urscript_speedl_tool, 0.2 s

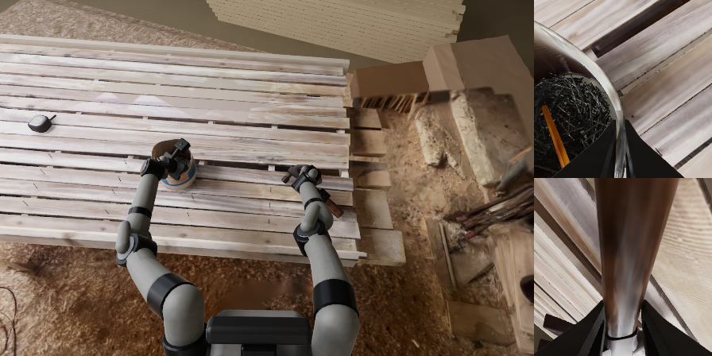R 181 1131 710, 10 85 52, -63 46 -63, 28. L -296 1056 718, 37 81 45, 78 0 -62, 6. Camera 1303, 2 84 54, 100 -2 0

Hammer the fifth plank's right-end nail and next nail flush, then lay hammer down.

speedl(in_tool([0.005, 0.009, 0.012, -0.02, -0.01, 0.00]), a=5) # right
rq_move(255) # right
speedl(in_tool([0.000, 0.000, 0.000, 0.00, 0.00, 0.00]), a=5) # left
rq_move(255) # left
